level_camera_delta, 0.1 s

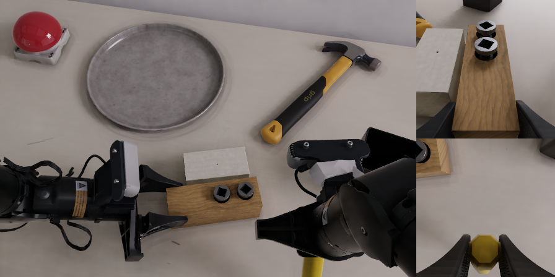R 135 510 160, -2 98 19, 100 1 1, 24. L -50 588 233, 87 48 14, 16 -1 -99, 48. Camera 632, 0 86 51, 100 0 0

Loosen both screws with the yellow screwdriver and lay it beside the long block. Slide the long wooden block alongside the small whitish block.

R505530519498501497497 L500500500500500500457
